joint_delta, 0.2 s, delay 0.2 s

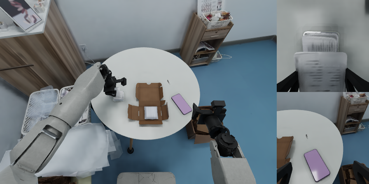R joints 30 -3 -4 125 -4 -26 0, 450 -256 234, 93 -3 -36, -3 -100 0, 89. L joints 32 29 -40 -67 -34 20 77, 632 217 77, -1 -18 -98, -100 -5 2, 63. Torso joints -135. Base. Camera 165 60 834, 52 0 -85, -1 -100 0

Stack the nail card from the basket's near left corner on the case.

L510477493538500491491459 B500500500
